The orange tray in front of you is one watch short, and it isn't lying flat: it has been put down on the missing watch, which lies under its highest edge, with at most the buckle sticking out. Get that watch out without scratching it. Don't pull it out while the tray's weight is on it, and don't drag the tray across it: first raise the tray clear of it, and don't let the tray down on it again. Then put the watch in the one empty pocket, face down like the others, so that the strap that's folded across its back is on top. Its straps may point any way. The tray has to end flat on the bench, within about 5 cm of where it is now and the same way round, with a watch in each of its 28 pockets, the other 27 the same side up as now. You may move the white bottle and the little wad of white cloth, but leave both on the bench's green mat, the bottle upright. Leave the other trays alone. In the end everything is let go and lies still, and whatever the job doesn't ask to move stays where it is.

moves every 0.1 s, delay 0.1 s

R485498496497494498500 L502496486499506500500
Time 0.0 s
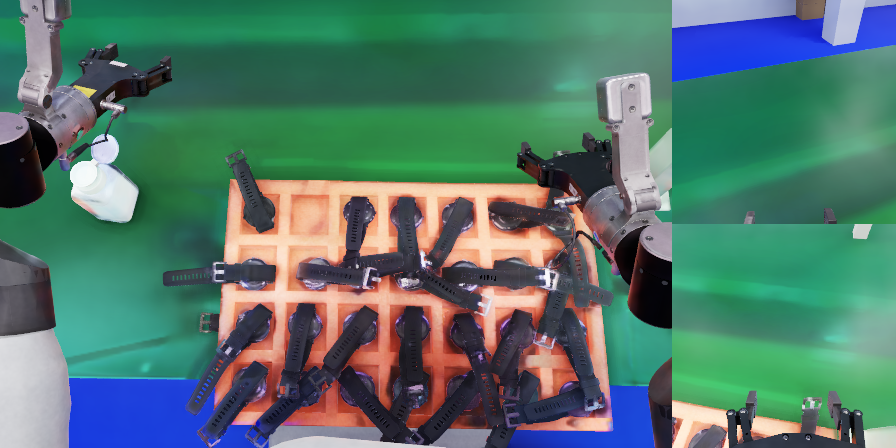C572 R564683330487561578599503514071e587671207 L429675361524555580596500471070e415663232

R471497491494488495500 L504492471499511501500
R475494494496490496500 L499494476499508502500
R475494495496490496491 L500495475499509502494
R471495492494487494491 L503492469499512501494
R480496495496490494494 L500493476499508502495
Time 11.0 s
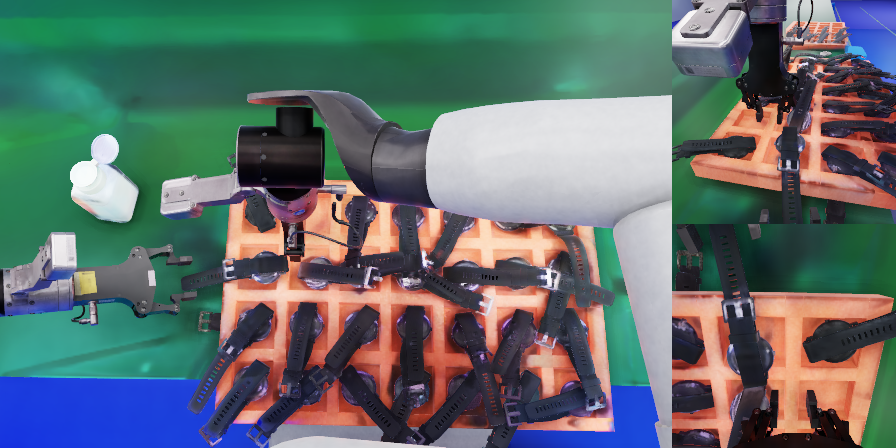C572 R481701307492600500502500600028e553599285 L444704293587547517520500402042e385603245

L511507499
L505503498
hold
hold
hold
L501500500500501500460
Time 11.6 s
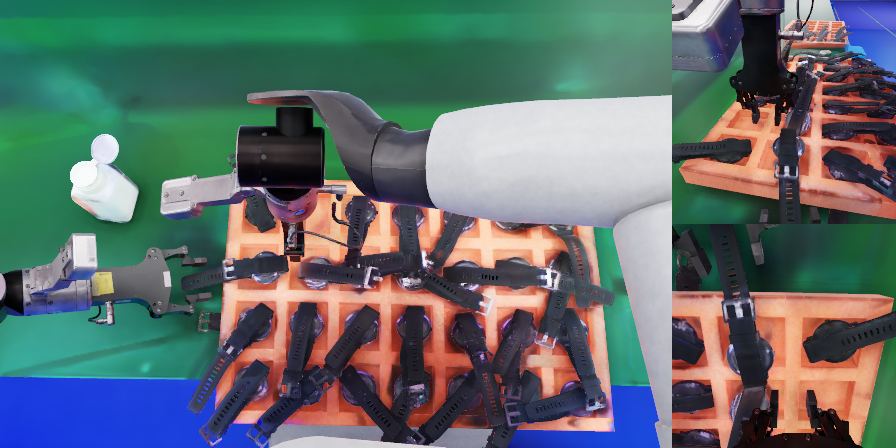C572 R481701307492600500502500600028e553599285 L447706293587547517519500402042e387604248

L500500500500501500460
L500500500500500500471
L500500500500500500482
L500500500500500500482
L499500500500500500482
L496500502500503500490
L493499505500506500490
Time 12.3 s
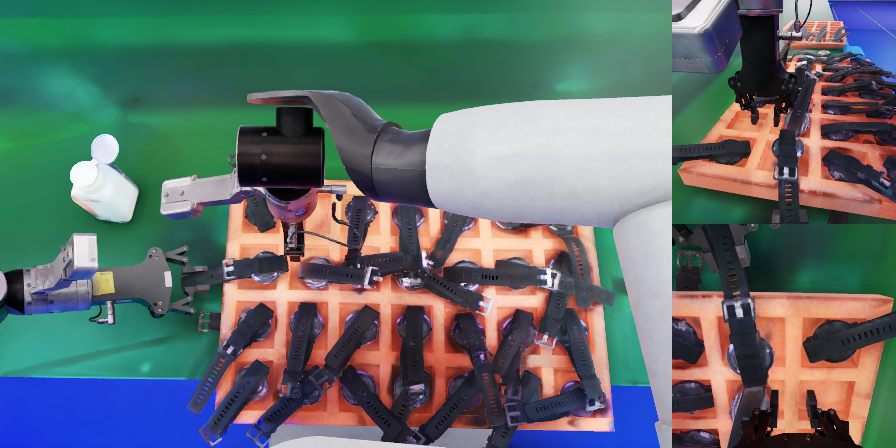C572 R481701307492600500502500600028e553599285 L447706293587546515518499402018e387604249

L492499508501508500490
L492500507501509500490
L493501506500508502490
L493501503499507504490
L495498504500503507490e496492494
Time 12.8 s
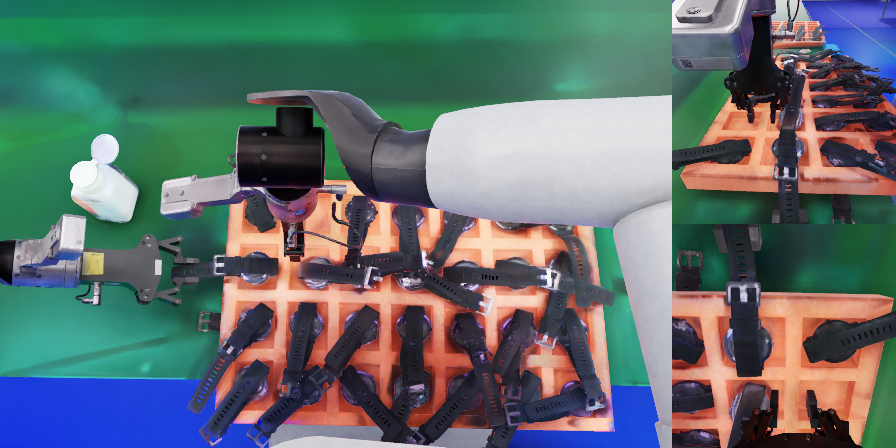C572 R481701307492600500501500600028e553599285 L444706295588547504504499400018e391604255

L497496504501501509490e492486486
R501502500 L498494503501500510490
R502504500 L498494503500499511490
R503506500499501500500 L498496502500499506522
R503507500 L498497502501499502522e495500490
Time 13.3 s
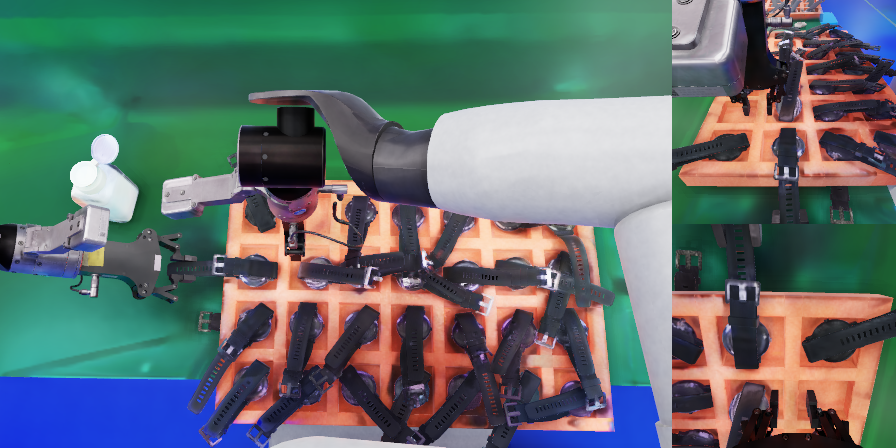C572 R481702307492600500502500600028e553599285 L443704296580560501502500400020e389598252

R502508500 L498499501501500500518e495504491
R501509500
R501509500 L491499499
R500508499 L483498498
R500507499 L481498499
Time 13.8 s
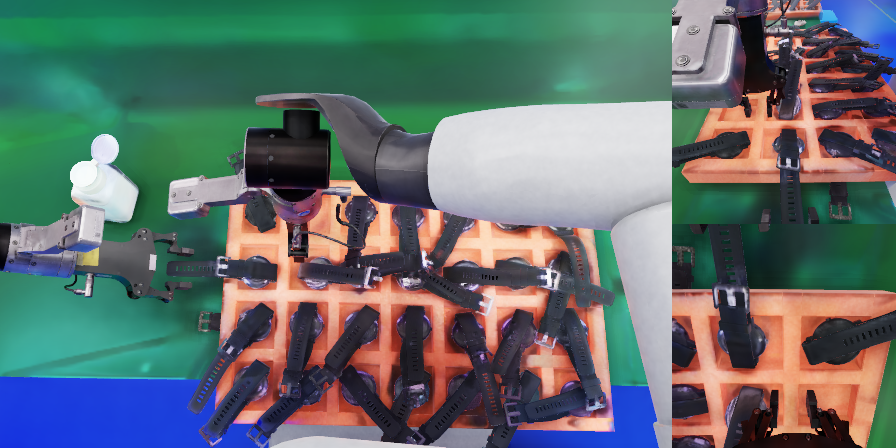C572 R482705307492600500503501600028e553601285 L441704296579561502502501400039e388599249

R500505499 L489498500
R500504499 L492498501
R499504499 L491498500
R499504499 L490499500
R500504499 L491499500
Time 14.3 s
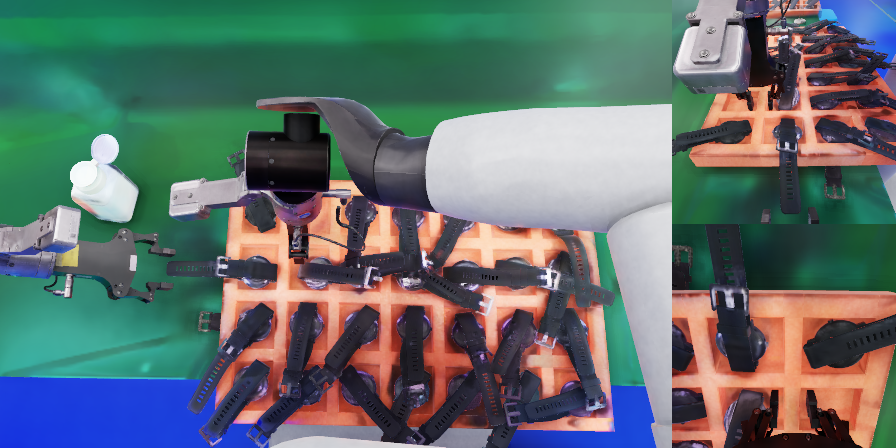C572 R482706307492600499503501600028e553602285 L435703295579561502502501400039e387599247

R500504500 L492499499
R500504500 L492500498
R500504499 L492500499
R500503498e502507500 L495500499
R500503499e502506500 L498500499
